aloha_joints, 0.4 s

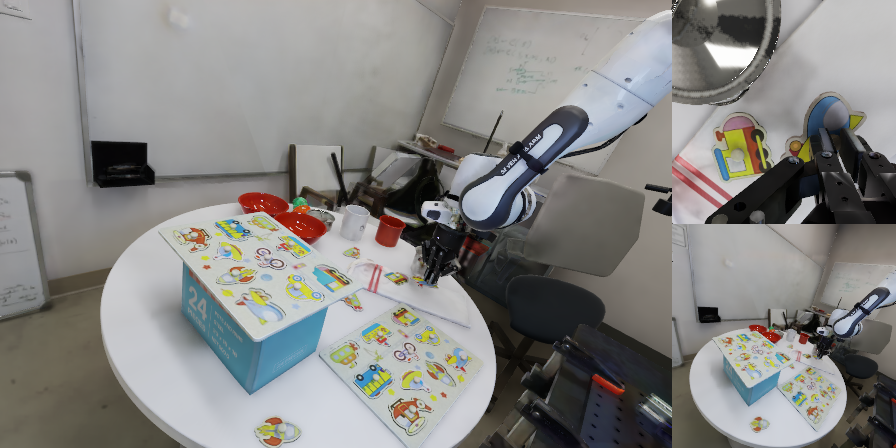R joints -41 48 10 -115 -26 162 -83, 498 -263 58, 0 0 -100, -96 28 0, 12. Camera 254 499 485, 56 -72 -42, -69 -68 24
[-0.710, 0.838, 0.167, -2.012, -0.450, 2.823, -1.443, 0.14]

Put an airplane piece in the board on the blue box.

[-0.617, 0.572, 0.222, -2.227, -0.367, 2.763, -1.195, 0.01]
